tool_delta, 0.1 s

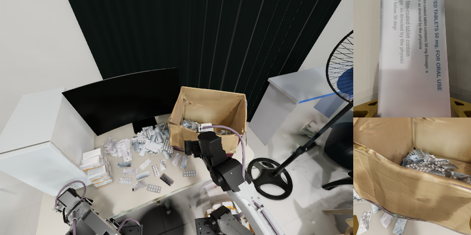R 89 551 374, -12 52 85, 99 3 12, 94. L -504 852 173, -55 83 12, 21 0 98, 45. Camera 875, -2 73 68, 100 2 0

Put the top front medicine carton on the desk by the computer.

R500500500 L497500495500500500508
